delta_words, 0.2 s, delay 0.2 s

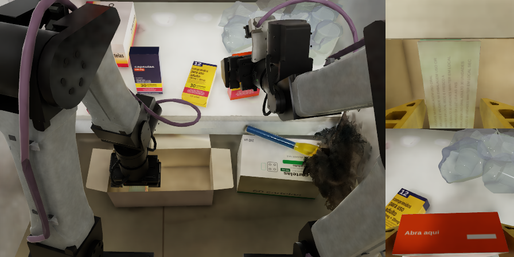R 115 467 493, -19 51 84, 98 1 22, 77. L -130 661 309, -7 100 5, 100 7 3, 49. Camera 711, -1 82 57, 100 1 0

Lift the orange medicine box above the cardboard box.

R right 0 close 9 L away 1 tipaway 0 open 1
